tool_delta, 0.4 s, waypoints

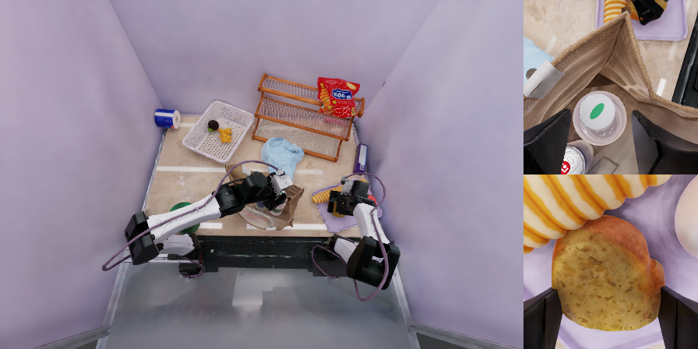R 410 940 296, 4 93 37, 99 1 -12, 76. L 108 739 293, 83 45 33, 38 0 -93, 52. Camera 967, 4 89 45, 100 -5 0

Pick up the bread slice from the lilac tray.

R541479431504502494484 L560496467500503498500
